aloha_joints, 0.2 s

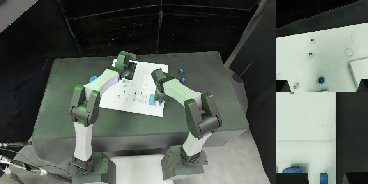R joints 18 99 64 -38 11 30, 318 -158 32, 34 -10 -94, -24 -97 1, 11. L joints -26 122 95 -17 0 0, 496 11 65, 64 -31 -70, -43 -90 0, 32. Camera -117 -12 889, 51 -2 -86, -7 -100 -2
[-0.454, 2.137, 1.655, -0.293, -0.002, -0.001, 0.44, 0.313, 1.720, 1.113, -0.664, 0.197, 0.523, 0.15]

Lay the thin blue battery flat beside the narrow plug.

[-0.447, 2.196, 1.707, -0.294, 0.004, 0.003, 0.43, 0.209, 1.672, 1.175, -0.729, 0.140, 0.385, 0.07]
